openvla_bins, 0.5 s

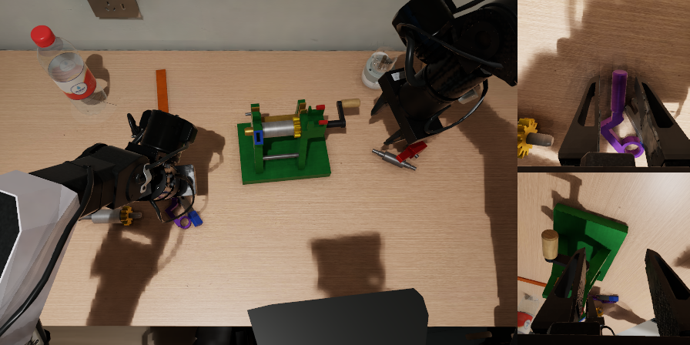R 198 -75 615, -23 29 93, 36 91 -19, 46. L -157 22 704, -4 6 100, 99 -11 5, 28. Camera 683, 0 -37 -93

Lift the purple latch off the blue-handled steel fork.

169 131 156 125 140 92 177 128 128 128 128 129 128 0
